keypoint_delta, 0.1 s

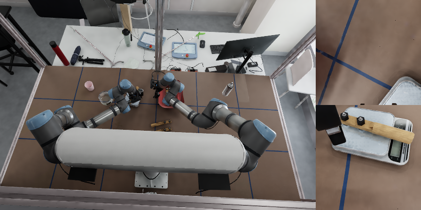R -13 1521 825, -41 91 -1, 0 1 100, 88. L -146 1497 762, 27 96 9, -90 28 -33, 42. Camera 1609, 1 91 42, 100 -2 0

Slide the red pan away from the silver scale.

R499502500500501500499500500 L467495589460498512463521460
